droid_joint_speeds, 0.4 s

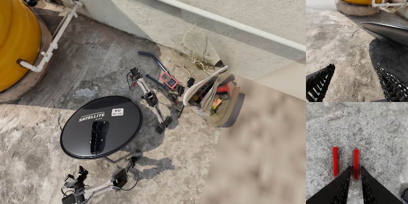R joints -17 146 125 -43 1 -1, 572 -407 15, 42 -15 -90, -29 -96 2, 25. L joints 63 91 94 -60 50 47, 278 497 297, 83 -4 -55, -2 -100 4, 94. Camera 95 -166 1301, 12 -12 -99, -74 -68 0

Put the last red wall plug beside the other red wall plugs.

[0.00, -0.01, 0.07, -0.09, 0.01, 0.00, 0.72, 0.00, 0.00, 0.00, 0.00, 0.00, 0.00, 0.00]
